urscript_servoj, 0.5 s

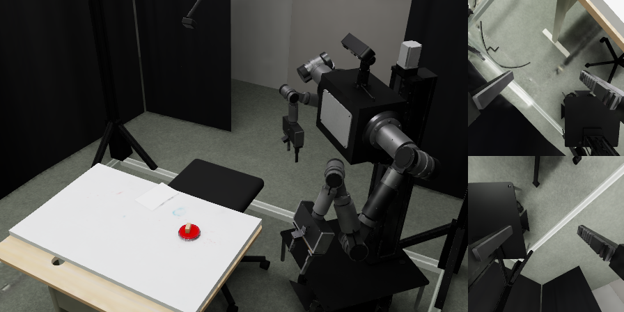R joints 64 -66 -70 -137 32 117 7, 139 -404 -74, -6 0 -100, -2 -100 0, 92. L joints -121 -82 108 -134 -19 143 -30, 483 400 117, 30 0 -95, -2 -100 -1, 92. Torso joints 487. Base. Head 0 45. Camera 1019 1418 1286, -25 -79 -56, -95 31 0
servoj([1.1115, -1.1568, -1.2285, -2.3917, 0.5657, 2.0367, 0.1181]) # right
rq_move(0) # right
servoj([-2.1178, -1.4325, 1.8785, -2.3388, -0.3363, 2.5010, -0.5219]) # left
rq_move(0) # left
set_torso([0.487])
set_base([0.000, 0.000, 0.0000])
set_head([-0.0001, 0.7860])

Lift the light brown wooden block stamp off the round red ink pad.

set_base([0.024, 0.004, -0.0258])
set_head([-0.0001, 0.7842])
